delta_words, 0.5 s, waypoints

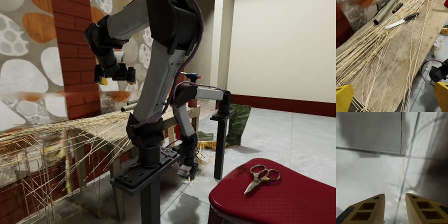R 116 608 862, 1 100 1, -89 0 45, 24. L -199 66 717, 0 60 80, 100 -1 0, 94. Camera 288, 0 25 97, 100 0 0

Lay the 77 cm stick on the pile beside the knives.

R left 8 up 165 near 4 ccw 3 tipleft 3 open 1 L right 0 tipaway 0 open 1
